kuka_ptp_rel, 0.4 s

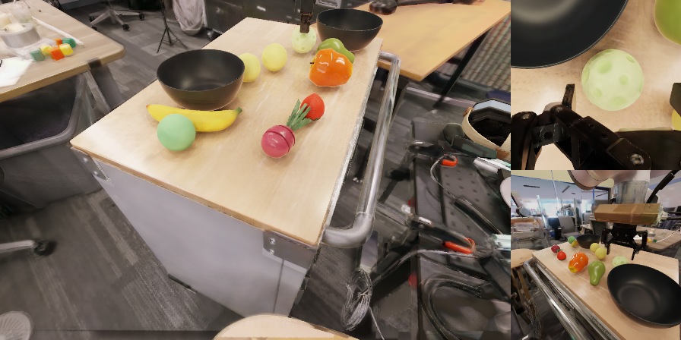R joints -15 14 -6 -115 2 128 -35, 550 -213 65, -2 1 -100, -19 98 1, 88. Camera 389 460 294, 27 -60 -75, -92 -40 -1

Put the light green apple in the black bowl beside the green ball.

PTP_REL {A1 -0.48, A2 0.63, A3 0.30, A4 -1.06, A5 0.31, A6 1.88, A7 -2.42}
